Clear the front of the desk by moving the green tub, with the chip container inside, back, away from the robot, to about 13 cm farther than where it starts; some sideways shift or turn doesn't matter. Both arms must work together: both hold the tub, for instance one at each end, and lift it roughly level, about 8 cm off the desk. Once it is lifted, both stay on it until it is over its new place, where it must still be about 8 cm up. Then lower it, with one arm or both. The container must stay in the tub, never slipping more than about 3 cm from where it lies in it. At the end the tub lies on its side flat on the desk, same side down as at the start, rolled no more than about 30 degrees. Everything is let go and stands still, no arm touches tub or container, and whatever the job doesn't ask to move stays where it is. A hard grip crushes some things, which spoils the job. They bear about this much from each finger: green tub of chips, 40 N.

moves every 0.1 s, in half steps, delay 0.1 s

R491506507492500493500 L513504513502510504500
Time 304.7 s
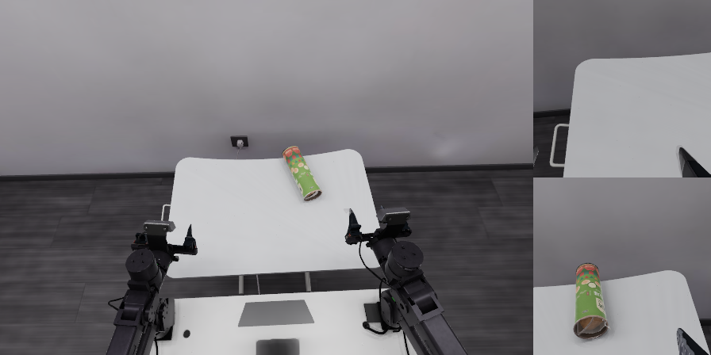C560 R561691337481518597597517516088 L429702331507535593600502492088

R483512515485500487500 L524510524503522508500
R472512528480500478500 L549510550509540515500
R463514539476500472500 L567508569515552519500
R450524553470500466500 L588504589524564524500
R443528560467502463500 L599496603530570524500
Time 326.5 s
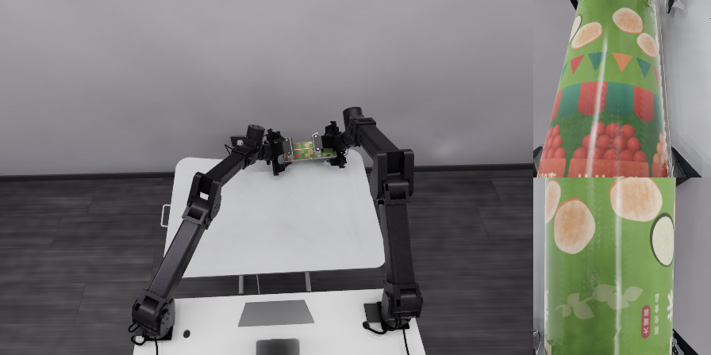C560 R547741419458587528486464592077 L515739418576554537513543411077

R521490518508504497500 L504492498
R517490515506504496500 L504492498
R509490511504502496500 L504492498
R501490508 L504494500
R498494504 L504494500
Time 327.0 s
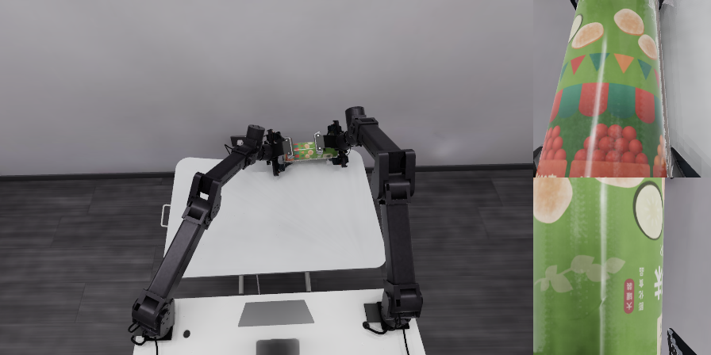C560 R550740421461587531488462592077 L515739417576554536512543410077

R498496502 L502494500
L502496500
L502496502
L502494502
L502496502
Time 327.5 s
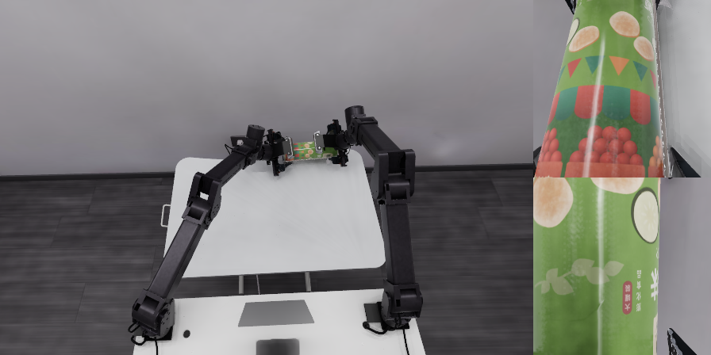C560 R550740422461587531488462592077 L515739417576553536512543410077

hold
hold
hold
hold
R500500500500500500512 L500500500500500500512
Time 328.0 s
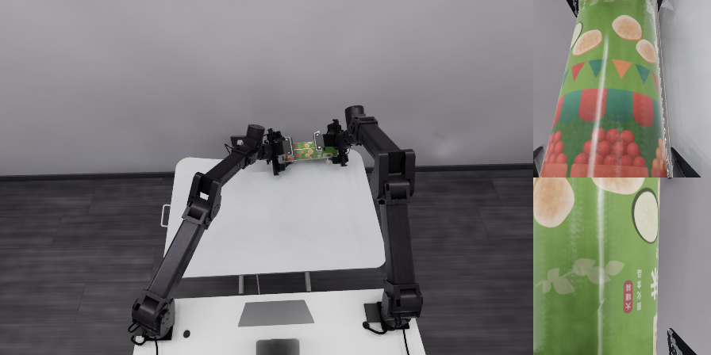C560 R550740422461587531488462592077 L515739417577553536512543411077

R500500500500500500512 L500500500500500500512
R500500500500500500507 L500500500500500500507
R500502498
hold
hold
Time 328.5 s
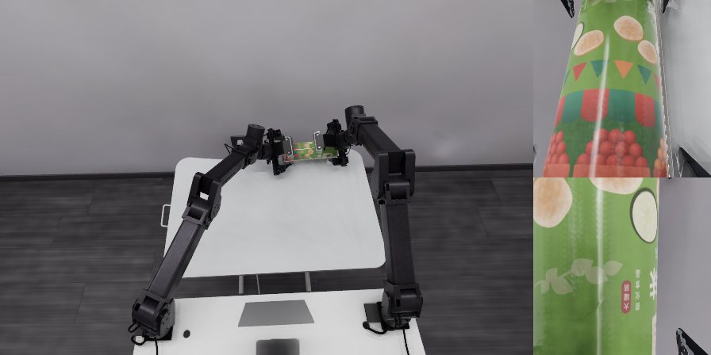C560 R550740421461587531488462592087 L515739417577553536512543411088

R508480495 L483490491
R517460487 L465478481
R530434476 L442458476
R541420467 L424438474
R543416463 L420430474506498498500
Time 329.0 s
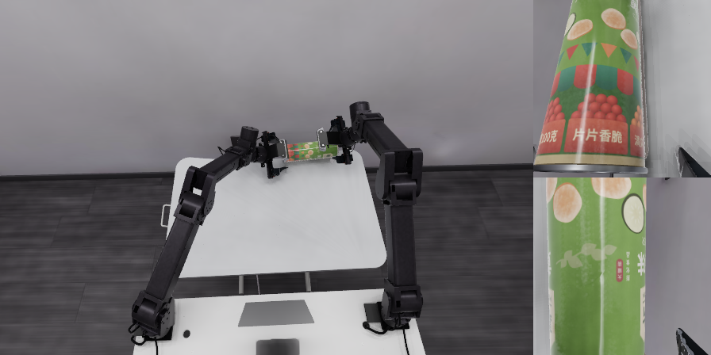C560 R554728418462587532488461591087 L506734411576554535512541410088

R537420463 L424434470
R520456473 L455460481
R503490484 L484482493
R495510490 L500498496
R494508494 L500498496
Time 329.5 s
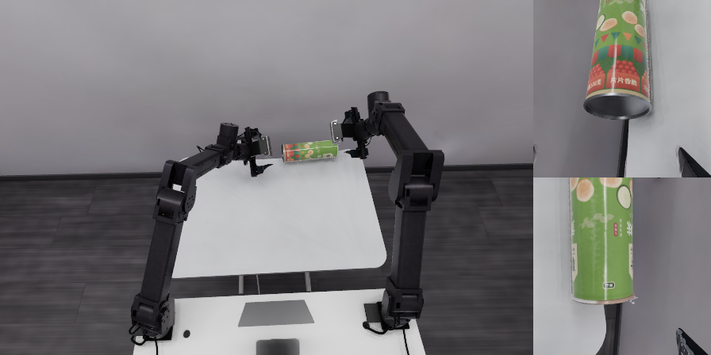C560 R560717414462587533488460591087 L496726408576553537513544411088

R496506494 L500496498
R496506494 L500496500
R496506496 L500496500
R498504498
R498504498
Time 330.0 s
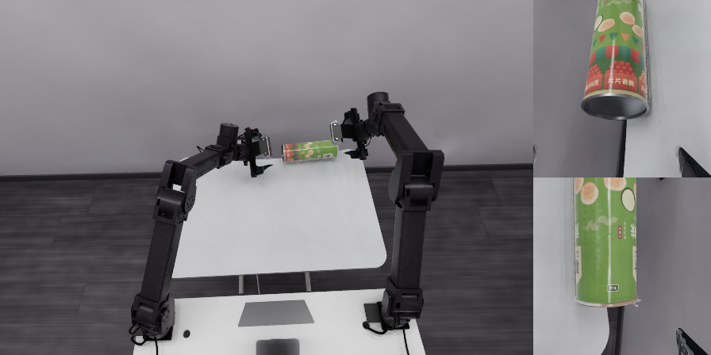C560 R560717414461586532488461591087 L496725408576553537513544411088

hold
hold
hold
hold
hold
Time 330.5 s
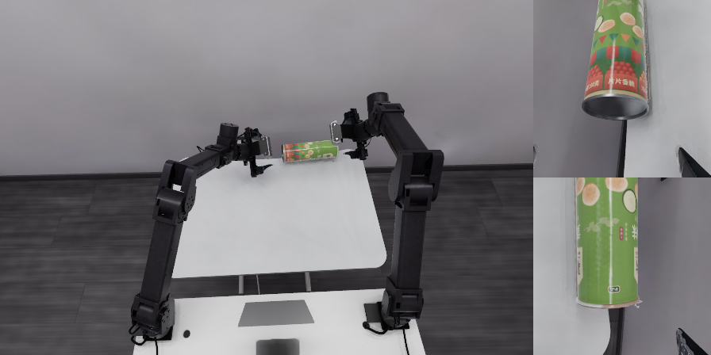C560 R560717414461587531488461591087 L496725408576553537513544411088

hold
hold
hold
hold
hold
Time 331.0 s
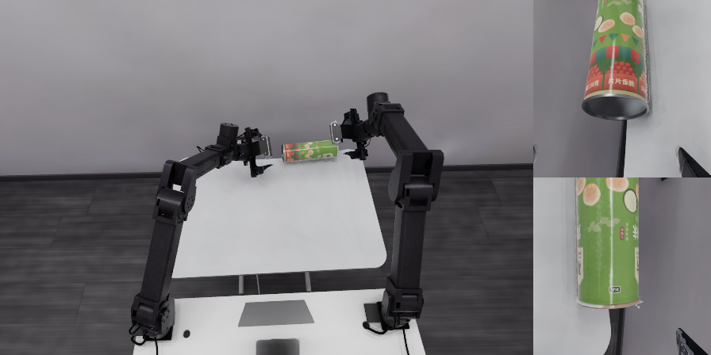C560 R560717414461587531488462592087 L496726408576553537513544411088

hold
hold
hold
hold
hold
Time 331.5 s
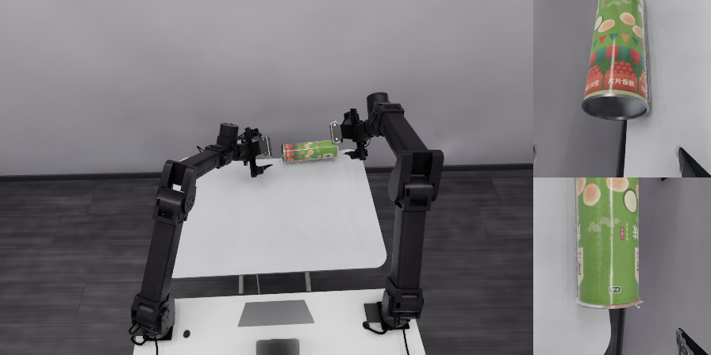C560 R560717414461587531488462592087 L496726408576553537513544411088

done
